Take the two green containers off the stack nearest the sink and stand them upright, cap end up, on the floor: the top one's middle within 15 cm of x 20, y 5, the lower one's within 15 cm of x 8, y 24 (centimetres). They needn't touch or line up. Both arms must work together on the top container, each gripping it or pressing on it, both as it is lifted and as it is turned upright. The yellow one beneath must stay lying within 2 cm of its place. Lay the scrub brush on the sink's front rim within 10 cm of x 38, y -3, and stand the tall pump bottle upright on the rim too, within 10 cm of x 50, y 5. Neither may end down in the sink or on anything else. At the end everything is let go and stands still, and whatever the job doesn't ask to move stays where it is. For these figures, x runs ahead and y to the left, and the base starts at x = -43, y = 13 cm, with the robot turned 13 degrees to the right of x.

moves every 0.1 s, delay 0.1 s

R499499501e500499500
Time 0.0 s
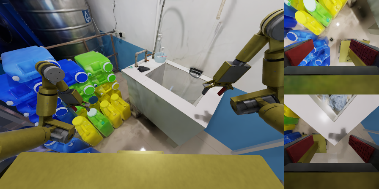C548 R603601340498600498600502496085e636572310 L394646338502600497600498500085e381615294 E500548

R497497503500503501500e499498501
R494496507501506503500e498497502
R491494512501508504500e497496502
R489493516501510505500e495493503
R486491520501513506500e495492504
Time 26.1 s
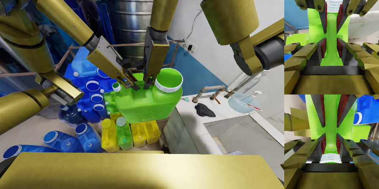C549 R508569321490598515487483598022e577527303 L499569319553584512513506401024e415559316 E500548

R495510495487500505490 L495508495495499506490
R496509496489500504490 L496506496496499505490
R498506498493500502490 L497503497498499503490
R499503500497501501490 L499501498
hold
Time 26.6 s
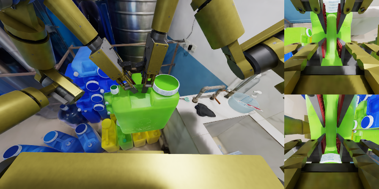C549 R506573319484599498485499599022e578531305 L497572317547588507515500401022e416557316 E500548

L500500500500501500533
L500500500500501500533
L500500500500500500530
L500500500500500500511
hold
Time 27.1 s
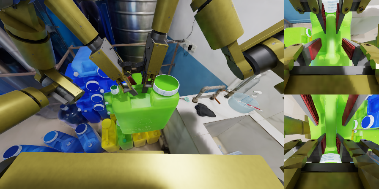C549 R506573319484599498486499599022e578531305 L497572317546588507513501401053e416557316 E500548

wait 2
L497495500
L495490500
Re504494499 L495489500
Re505493499 L496490498
L496491498
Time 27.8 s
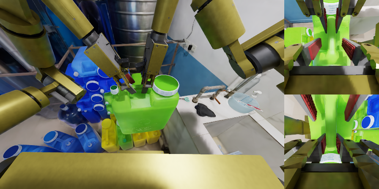C549 R506574319484599498486500599022e578531305 L495569317546588507514500401053e419556316 E500548

L497492499
L498494499
L498494499
L498494499
L499495499
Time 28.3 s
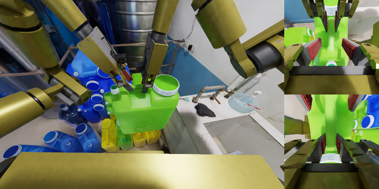C549 R506574319484599498486499599022e579530305 L493565317546588507514501401053e426556314 E500548

L499495499
L498495499
Re504493500 L498496500
Re505491500 L499496500
L498496500
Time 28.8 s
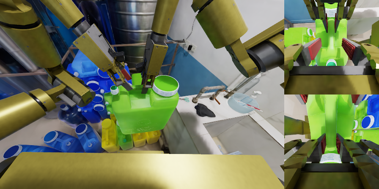C549 R506574319484599498486500599022e580529305 L492563317546588507514500401053e430556313 E500548

L498496500
L499496500
L499497500
L499497499
L499497499
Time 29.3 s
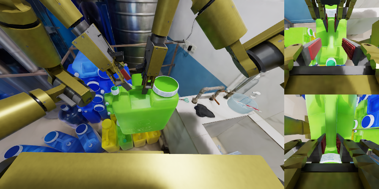C549 R505580324484599498486500599022e579534310 L490567321546588507514500401053e429561317 E500548

L499497500
L499497500
L499498500
Re504494500 L499497500
Re504493499 L499497500
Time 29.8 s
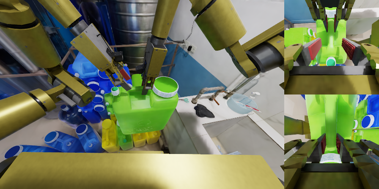C549 R505581324484599498486500599022e580535310 L490567321546588507514500401053e429561317 E500548

L499497500
L499497500
L499498500
hold
hold
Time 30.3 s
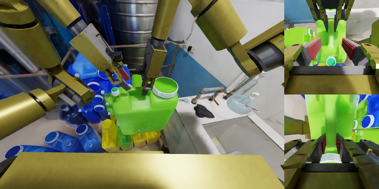C548 R502584321484599498486500599022e578536308 L486569318546588507514500401053e426563314 E500548

hold
hold
Re500499500
R502499500500503500490e502499500
R505497500500506500490e504498500
R507496501499508499490e505496500
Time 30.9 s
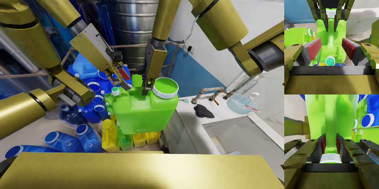C548 R503584321484599498489500599022e579536308 L486569318546588507514500401053e426563314 E500548

R509495501499511499490e507495500
R512494500500513499490e510495501
R514494501500515499490e512495501
R515493501500517499490e513494501
R517493500500518499490e514493501
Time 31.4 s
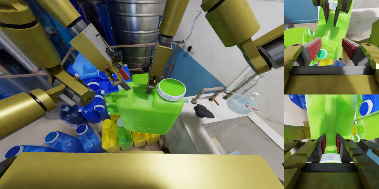C548 R509581321486599501515501599022e583533309 L486569318546588507514500401053e426563314 E500548

R518493500500519499490e516493500
R520493500500521499490e516493500
R521493499500522500490e517493500
R521494499500521500490e518493499
R522494499501522499490e517493498
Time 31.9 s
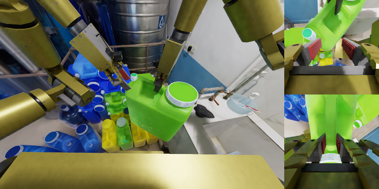C548 R519577321488599507553501585022e592530308 L486569318546588507514500401053e426563314 E500548

R523495498501522499490e516493498
R523495497500522500490e518493498
R523496497501522500490e517493497
R522496497501521500490e516493497
R521497497501520500490e515494497
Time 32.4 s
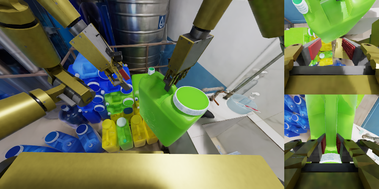C548 R531575319493599512584499554022e601526307 L486569318546588507514500401053e426563314 E500548

R520497497501519500490e514494497
R519498497501517500490e514495497
R518498497501516500490e513495497
R515499497501514500490e511496497
R513499498501511500490e509497497
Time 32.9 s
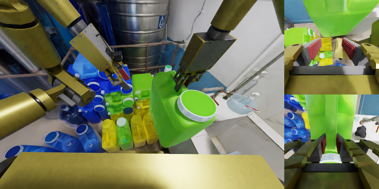C548 R540574318497599515597499525022e608524306 L486569318546588507514500401053e426563314 E500548

R510499498501509500490e508497498
R507499498501507500490e505498498
R505499499500504500490e503499499
Re502500500
hold
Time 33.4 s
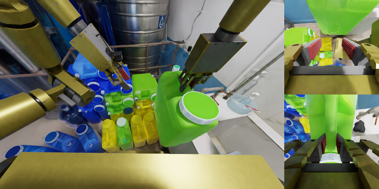C548 R545574317500598517600499510022e611523305 L486569318546588507514500401053e426563314 E500548

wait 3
L502501502499499499500e500501500
L507505507498497498500e499506500
L513511514497494497500e498512501
L518517522495490496500e497518500
L521525532494488495500e496524500
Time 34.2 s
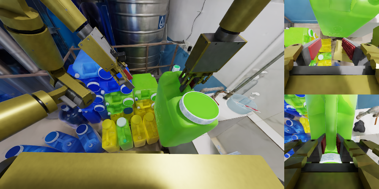C548 R546574316500598517600499509022e611523305 L489571321549587507519497402053e426566314 E500548

L523533540495486495500e495530498
L522542547496484496500e495534497
L520550553498483496500e494537494
L515559557500483498500e494541491
L510566559502483499500e494542488
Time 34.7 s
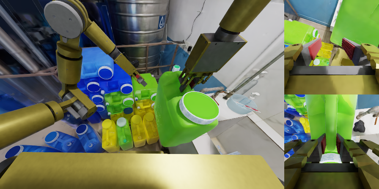C548 R546574316500598517600499509022e611523305 L503593348554582518548487413053e423585312 E500548

L504571557505484501500e493543486
L498576551507487504500e493543483
L496574545509490505500e494541480
L494574536510493506500e494540477
L495569527511496507500e494538476
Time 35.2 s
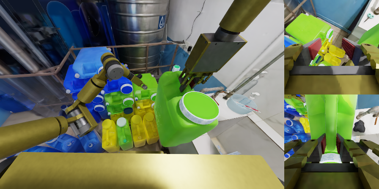C548 R546574316500598517600499509022e611523305 L504630378544579542569501427053e419607303 E500548

L495563517512499507500e494534476
L498557508511501507500e494531475
L502549501510503507500e496525477
L504539497509504506500e496520480
L505531495507504505500e497516483
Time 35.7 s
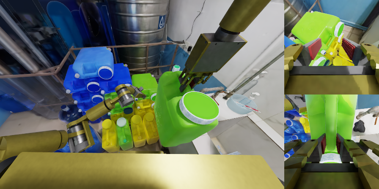C548 R546574316500598517600499509022e611523305 L503659385535573559567525430053e417623292 E500548

L504523493504504503500e498512487
L503512495502503502500e499507492
L501505498e500502497
hold
hold
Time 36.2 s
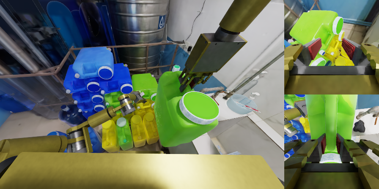C548 R546574316500598517600499509022e611523305 L505668384534571561562532428053e416628286 E500548

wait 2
L498502505502500501500e499501498
L493506518508501503500e497504496
L487512529514503507500e495506493
L484519533517505511500e495508491
L487526529519509514500e494509489
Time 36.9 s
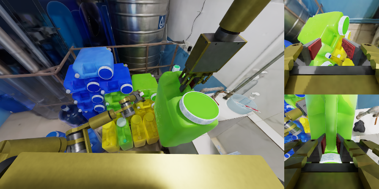C548 R546574316500598517600499509022e611523305 L503670391532565569558544432053e415630285 E500548

L495531518519515516500e493509488
L501537504516518518500e493509488
L505540492512518517500e494507489
L506536486508515513500e495506491
L503524489504509507500e497503495
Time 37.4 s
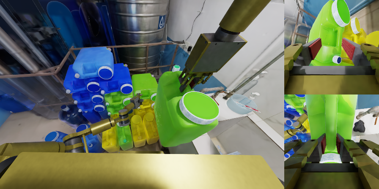C548 R546574316500598517600499509022e611523305 L502688397538550578519579441053e412634279 E500548

L500509496501503503500e498501498
L500502499
hold
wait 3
L502503504503501500500
L505507508506501500500
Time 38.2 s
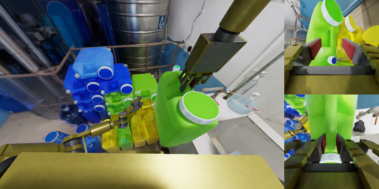C548 R546574316500598517600499509022e611523305 L503694395540550577512580442053e411635277 E500548

L505508510506500501500
L506508509506501502500e510489513
L504506507505501502500e502488518
L504503508505501502500
L505505510505501501500
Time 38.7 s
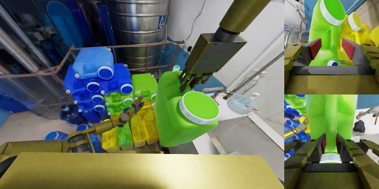C548 R546574316500598517600499509022e611523305 L505698400540542582511586451053e418631282 E500548

L505507510506501501500
L505507511506501502500
L506506509506502503500
R499502500 L508504510505501501500
L506507510505501501500
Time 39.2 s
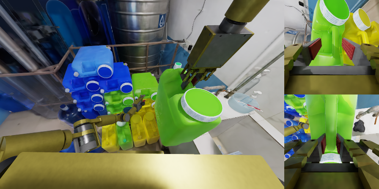C549 R550564314500599517600499508022e614515301 L513691403541534585508591460053e431614291 E500548

R500497500 L506507511506501501500e514506509
R500495499 L506506510504502502500
R500493499 L503506508503499499500e511506508
R500492499 L504505506504499499500e511506507
R500490499 L507505508505502501500e508510506
